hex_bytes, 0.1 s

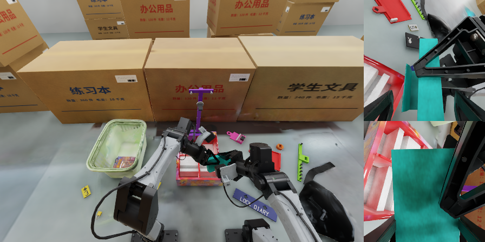R 159 606 325, -57 58 58, -19 -78 59, 54. L 120 592 329, 85 51 -13, 26 -63 -73, 69. Camera 822, -2 73 68, 100 2 0

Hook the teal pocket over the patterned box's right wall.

8008008008008008009127E37FA7FD8008008004E4
